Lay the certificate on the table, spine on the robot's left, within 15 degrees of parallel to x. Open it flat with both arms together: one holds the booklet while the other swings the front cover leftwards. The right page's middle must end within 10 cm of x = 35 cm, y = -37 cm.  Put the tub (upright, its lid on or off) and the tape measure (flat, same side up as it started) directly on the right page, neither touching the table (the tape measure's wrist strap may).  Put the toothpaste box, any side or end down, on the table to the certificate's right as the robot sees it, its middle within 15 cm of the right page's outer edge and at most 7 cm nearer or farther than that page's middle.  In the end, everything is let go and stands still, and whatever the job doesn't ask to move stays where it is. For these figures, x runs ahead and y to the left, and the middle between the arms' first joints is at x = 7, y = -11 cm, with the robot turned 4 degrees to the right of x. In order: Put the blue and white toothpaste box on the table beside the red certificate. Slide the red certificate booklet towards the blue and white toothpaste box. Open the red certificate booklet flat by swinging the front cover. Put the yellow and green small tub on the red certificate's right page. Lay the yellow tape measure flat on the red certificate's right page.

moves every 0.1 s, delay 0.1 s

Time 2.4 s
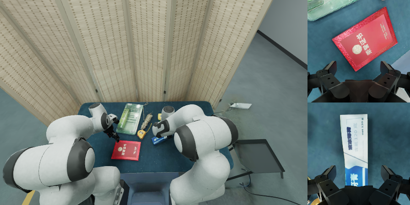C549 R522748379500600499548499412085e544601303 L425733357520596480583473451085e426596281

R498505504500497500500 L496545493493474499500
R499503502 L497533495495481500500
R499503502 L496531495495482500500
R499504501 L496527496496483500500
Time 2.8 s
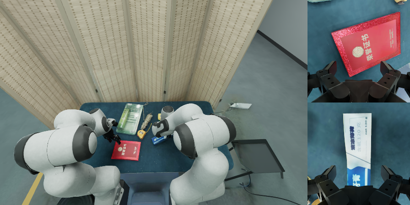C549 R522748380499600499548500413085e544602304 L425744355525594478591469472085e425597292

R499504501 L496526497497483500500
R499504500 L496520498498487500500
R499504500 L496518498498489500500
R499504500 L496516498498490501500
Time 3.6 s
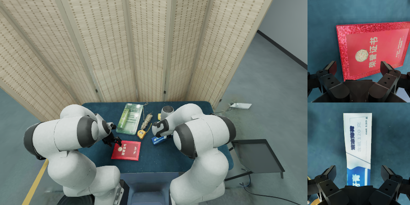C549 R522748380500600499549499413085e544602305 L424753353531593478594467492085e422599302

R499502502 L496512501499492500500
R500501502 L496510501499494501500
L496507502500496501500
L496504503500497501500
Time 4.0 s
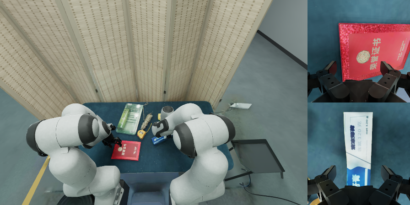C549 R522749380500600499550499413085e544602305 L424755353532592478594466497085e422599305

L497503503
L497502502
L497503502
L497503501
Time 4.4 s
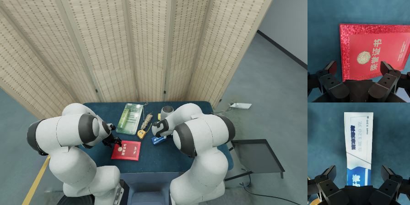C549 R522749380500600499550499414085e544602305 L424756353532592478594466498085e422600305

L497503501
L497502501
L497502502
L497502502
L497502501
L497502501
L497502501
L497502501
L497502501
L497502501
L498502501
L499502500
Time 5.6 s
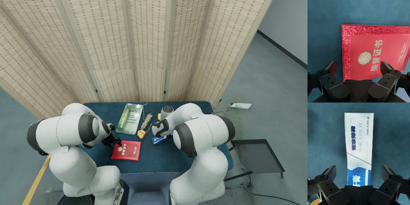C549 R522749380500600499550499414085e544602306 L423756353532592479594467499085e422600306

hold
hold
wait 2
R499505499 L500505499
R499510499 L500511498
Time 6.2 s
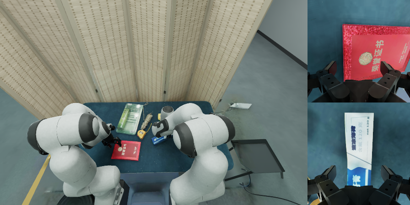C549 R522749380500600499550499414085e544602306 L423756353532592479594467500085e421600307

R499516499 L500514498
R499521498 L501515498
R499523498 L501514499500503499500
R500522499 L502512501501503499500
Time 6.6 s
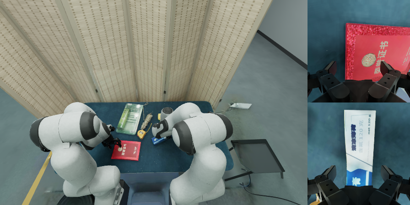C549 R521754380499600499551500414085e543604309 L422760352532592479595468502085e421601310

R500519500 L503510502501503499500
R501512501 L503507502501503499500
R501510502 L504507502501503499500
R502508503 L504508502501503499500
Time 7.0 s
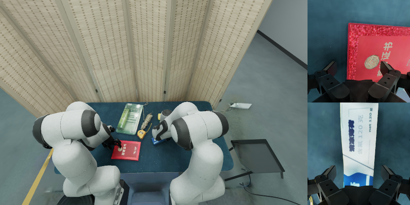C549 R521758379499600499552499414085e542606314 L422762352532592479595468502085e420602313

R502508502 L504509502501504499500
R502509502 L505508502501504499500
R503510502 L505506503501504499500
R503509502 L505504503501503499500
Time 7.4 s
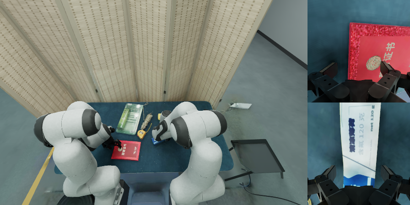C549 R520760380499600499552500414085e542607315 L422763352532593479595468502085e420603314

R503507502 L505503503501503499500
R503504502 L505502503501503499500
R503502502 L505502503501503499500
R503501502 L505502503501503499500
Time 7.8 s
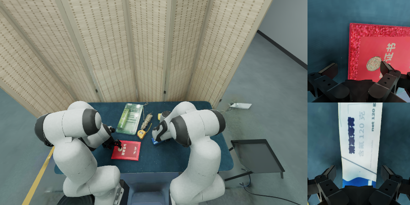C549 R521762380499600499552499414085e542608317 L422764352532593479595468502085e420603315

R503500502501502499460 L505502503501503499500
R503500501501502499460 L505502503501503499500
R502501500501501499460 L505502503501503499500
R501501500500501499460 L504502502
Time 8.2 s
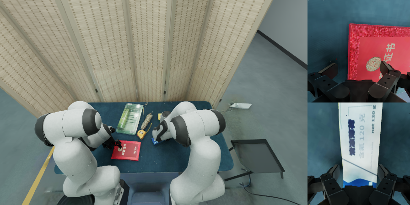C549 R521762380499600499551500414063e542608317 L423764353532592479595467500085e420603315

R500501499500501499460 L502502501
R500501499500501499460
R500500498500501499460
R501500498500501499460
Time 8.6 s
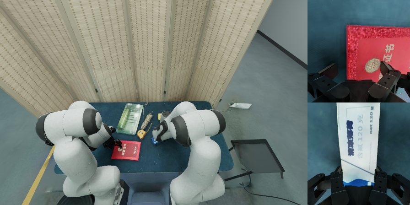C549 R521762380499600500551500414049e542608317 L423764353532592479594467500085e420604315

R501500498500501499460
R501500498
R501500498
R501500498
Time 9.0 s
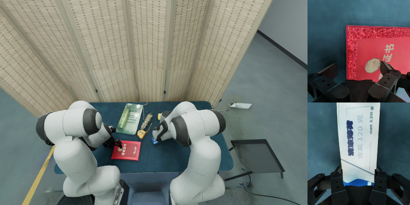C549 R521762380499600500551500414049e542608317 L423764353532592479594467499085e420604316

R501500498
R501500498
R500500498
R500500498
